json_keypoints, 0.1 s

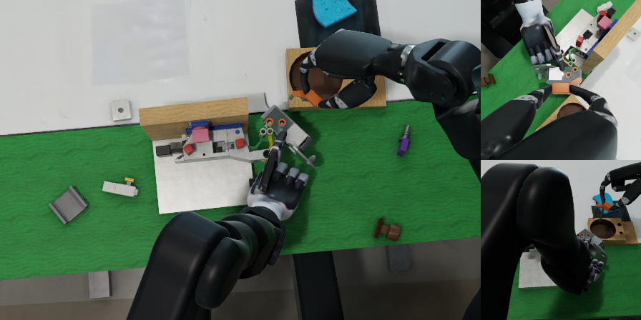R 523 -99 229, -36 37 -86, 72 70 0, 22, tips 7 96 172, 8 138 186, -6 94 121, -25 98 124, -43 98 120. L 485 -57 91, 96 -28 5, 4 -3 -100, 53, tips 4 106 165, 5 181 167, 14 113 108, 34 116 106, 51 119 104. Camera 306 23 1218, 13 -1 -99, -5 -100 0
{"right": {"points": [565.9, -143.4, 332.4, 508.3, -113.9, 229.2, 538.2, -84.9, 229.2], "thumb": [6.6, 96.4, 172.0], "index": [8.3, 137.6, 185.8], "middle": [-6.4, 94.3, 120.6], "ring": [-24.6, 97.7, 123.7], "little": [-42.9, 98.4, 120.0]}, "left": {"points": [370.0, -22.7, 85.1, 486.5, -57.9, 54.6, 483.4, -55.4, 127.9], "thumb": [4.5, 105.9, 165.1], "index": [4.7, 180.7, 167.2], "middle": [13.9, 112.7, 108.3], "ring": [34.5, 115.7, 106.2], "little": [51.2, 119.4, 104.3]}}

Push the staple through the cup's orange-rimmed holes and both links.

{"right": {"points": [565.7, -144.6, 330.6, 515.2, -108.0, 227.7, 529.7, -94.2, 227.4], "thumb": [6.6, 96.1, 172.1], "little": [-42.9, 98.4, 119.9]}, "left": {"points": [371.3, -23.8, 98.5, 486.3, -57.8, 84.9, 486.2, -58.3, 111.2], "thumb": [4.4, 105.6, 165.2], "index": [4.7, 180.5, 167.2]}}
